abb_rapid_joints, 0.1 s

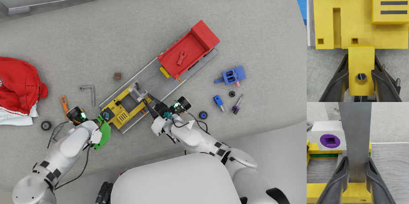R joints -24 -11 50 21 27 -14 -7, 304 -3 64, 84 48 -26, 49 -87 -4, 16. L joints -56 49 -86 4 -53 -12 27, 262 131 40, 24 -44 -87, -88 -47 0, 18. Camera 204 9 1023, 9 -3 -100, -22 -97 1
T_ROB_R: MoveAbsJ [-23.7,-11.0,49.6,21.1,26.7,-14.3,-6.7], vmax, fine, tool0;
T_ROB_R: g_MoveTo 15.8;
T_ROB_L: MoveAbsJ [-55.6,49.0,-86.1,4.2,-53.2,-11.7,27.1], vmax, fine, tool0;
T_ROB_L: g_MoveTo 18.1;

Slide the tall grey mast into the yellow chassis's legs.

T_ROB_R: MoveAbsJ [-23.1,-9.6,50.5,20.7,25.9,-15.7,-6.2], vmax, fine, tool0;
T_ROB_R: g_MoveTo 0.0;
T_ROB_L: g_MoveTo 0.0;
